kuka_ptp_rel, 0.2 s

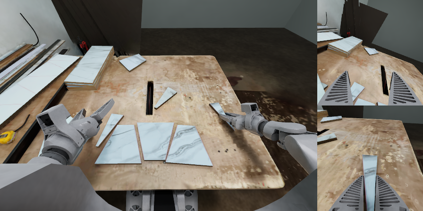R joints -98 -27 20 -117 17 -42 25, 356 -364 23, 74 19 -64, 25 -97 0, 32. L joints 141 -18 -10 -168 -18 31 -11, 226 267 251, 94 2 -34, 13 -94 31, 119. Base. Head 0 48. Camera -107 24 635, 66 0 -75, 0 -100 0

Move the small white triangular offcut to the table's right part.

R: PTP_REL {A1 0.06, A2 0.00, A3 0.00, A4 0.00, A5 0.00, A6 0.01, A7 0.02}
R: GRIP(48.8)
L: PTP_REL {A1 -0.94, A2 0.68, A3 0.64, A4 0.47, A5 0.74, A6 0.22, A7 0.33}
L: GRIP(84.2)
